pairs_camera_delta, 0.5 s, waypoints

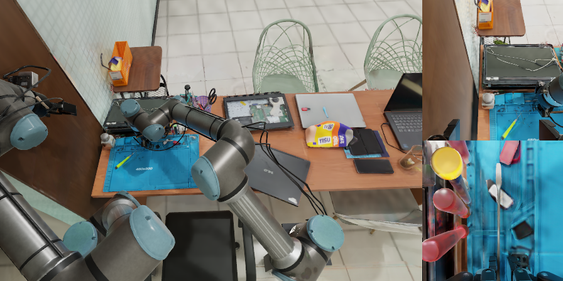R -313 5 1247, 2 44 90, 4 90 -44, 16. L -506 -92 840, 3 7 100, 100 -4 -2, 87. Camera 1070, -2 -53 -85

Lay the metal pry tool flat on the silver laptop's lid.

R: position x=+0 y=-8 z=-12 rotation rx=-0.1 ry=+0.0 rz=+0.0 grip=-15
